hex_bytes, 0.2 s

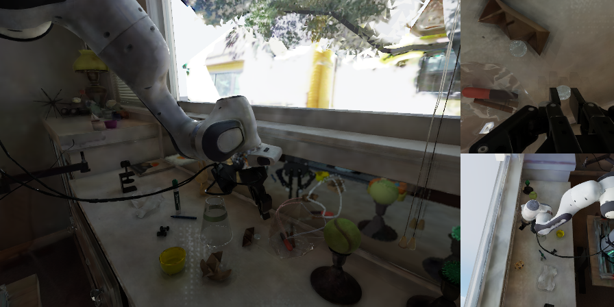R 92 355 579, 28 96 6, -26 1 97, 18. Camera 396, -1 28 96, 100 2 0

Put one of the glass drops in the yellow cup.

9466946197EB8885E7FEF
